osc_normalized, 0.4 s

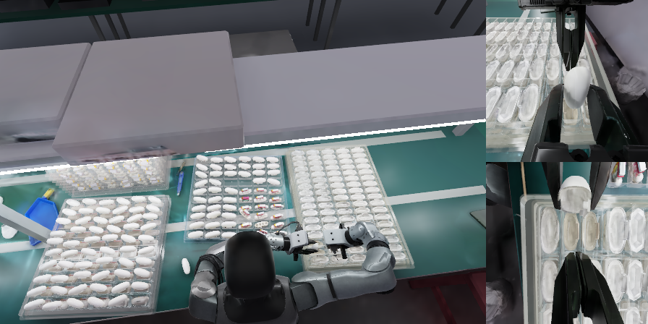R 162 -295 132, 2 43 -90, 100 -6 0, 0. L 162 -237 142, -11 -95 -30, -99 11 1, 22. Camera -89 20 1079, 57 -3 -82, -9 -100 -3

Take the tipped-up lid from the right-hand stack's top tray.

[0.000, 0.000, 0.000, 0.000, 0.000, 0.000, 1.00, 0.002, 0.000, -0.001, 0.000, 0.000, 0.000, 0.61]
